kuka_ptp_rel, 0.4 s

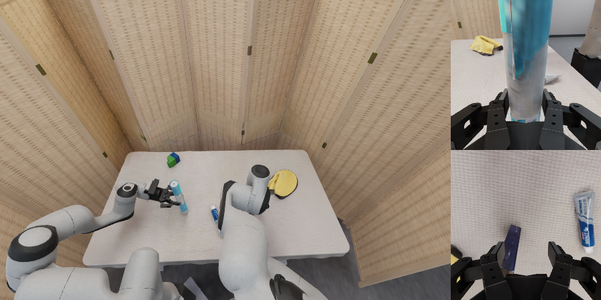R joints 143 38 -126 -157 41 130 110, 375 -160 205, 9 2 -100, -16 99 1, 58. L joints 93 63 -67 -129 -6 117 74, 439 234 139, -10 -95 -30, -99 10 1, 40. Camera -84 -50 1098, 69 2 -73, 1 -100 -2

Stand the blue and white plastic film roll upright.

R: GRIP(57.7)
L: PTP_REL {A1 -0.02, A2 -0.02, A3 0.07, A4 -0.09, A5 -0.27, A6 0.12, A7 0.41}
L: GRIP(76.1)
